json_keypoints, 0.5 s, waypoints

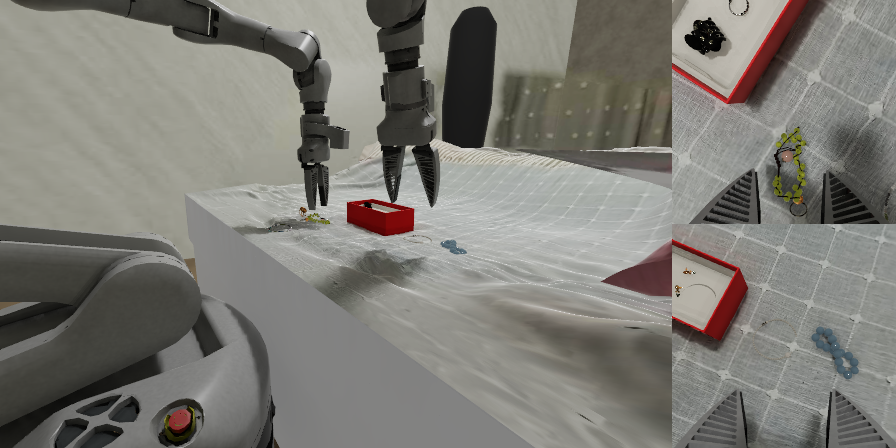R 609 -201 115, 28 10 -96, 35 -94 0, 73. L 582 127 56, 2 -1 -100, -88 -47 -1, 53. Camera 119 -655 221, 54 81 -24, 83 -56 0
{"right": {"points": [575.8, -213.4, 229.3, 592.5, -158.0, 114.4, 625.1, -244.8, 114.8]}, "left": {"points": [580.2, 128.9, 175.8, 550.2, 110.3, 55.4, 614.7, 144.6, 56.2]}}

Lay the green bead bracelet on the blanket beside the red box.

{"right": {"points": [575.7, -213.6, 229.1, 592.3, -158.0, 114.2, 625.1, -245.2, 114.5]}, "left": {"points": [583.4, 124.1, 166.9, 550.8, 106.9, 46.8, 617.1, 140.3, 46.9]}}
